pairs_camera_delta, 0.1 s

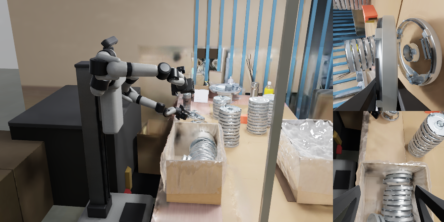R 94 -92 1596, 20 42 89, 98 -12 -16, 70. L 171 29 2233, 88 25 41, -36 91 22, 21. Camera 889, 0 -94 -34

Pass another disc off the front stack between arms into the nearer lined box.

R: position x=+0 y=+0 z=+0 grip=+1 | L: position x=+0 y=-2 z=-1 rotation rx=-0.5 ry=-0.2 rz=-0.2 grip=-21
